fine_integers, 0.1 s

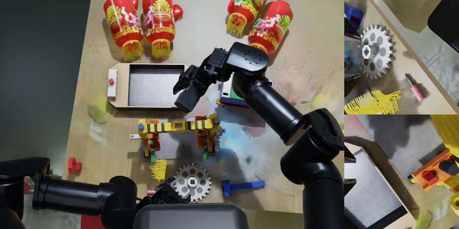R 484 -11 111, -7 40 -91, 55 78 30, 24. L 183 -3 87, 35 -37 -86, 73 68 0, 50. Camera 155 20 1162, 24 0 -97, 0 -100 0
48357,-1051,11064,-8163,-27856,-5508,2410,18329,-335,8747,10501,24213,-2866,5014

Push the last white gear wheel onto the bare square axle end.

48358,-1051,11064,-8177,-27849,-5503,2510,18212,-1010,8653,10501,24236,-2873,5124
